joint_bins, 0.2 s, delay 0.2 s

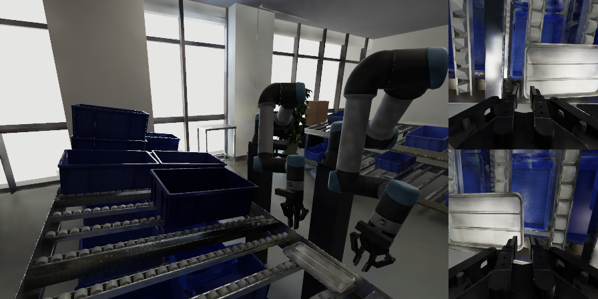R joints -130 -28 88 -164 -90 45, 363 345 115, 15 19 -97, 10 -98 -17, 19. L joints -147 -39 127 -180 -103 29, 342 619 117, 17 -16 -97, 5 -98 17, 19. Camera 1037 874 670, -50 -83 -26, -86 51 0

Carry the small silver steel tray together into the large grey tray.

128 140 116 129 127 129 57 125 142 120 121 128 125 58
